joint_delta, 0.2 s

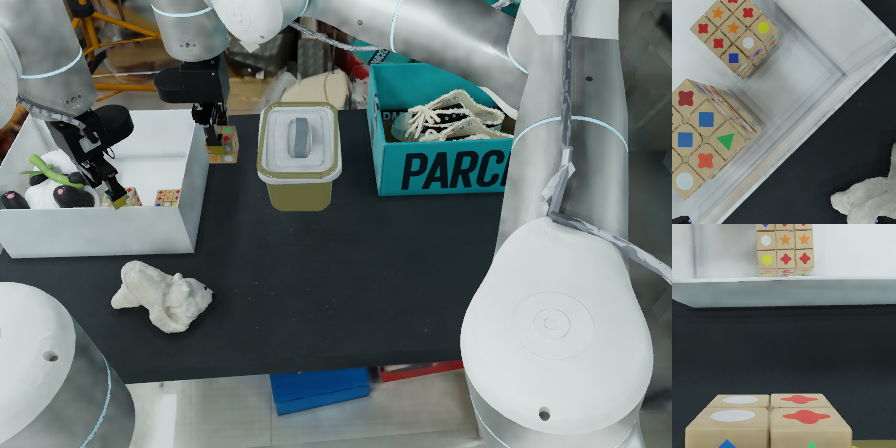R joints -106 22 16 76 -85 -3 60, 795 154 226, 0 -1 -100, 100 -4 0, 49. L joints 88 85 -5 106 91 -5 -65, 698 351 198, 0 0 -100, -71 -71 0, 69. Camera 47 -20 870, 64 -3 -77, -5 -100 0

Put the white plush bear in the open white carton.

R479401558407466476496457 L504561494585489499665501
